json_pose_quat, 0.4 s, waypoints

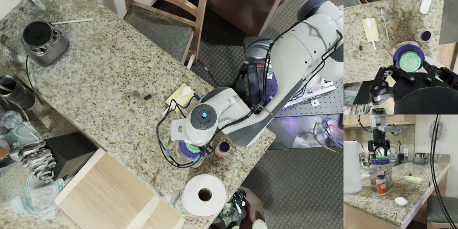R 507 337 183, 0 0 -100, -63 77 0, 87. Camera 601 573 1401, -1 -27 -96, -100 4 0
{"arm": {"position": [0.507, 0.337, 0.183], "rotation": [0.000, -0.337, 0.942, 0.000], "gripper": 0.087}}

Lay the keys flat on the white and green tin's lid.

{"arm": {"position": [0.518, 0.321, 0.209], "rotation": [-0.004, -0.322, 0.947, -0.001], "gripper": 0.047}}
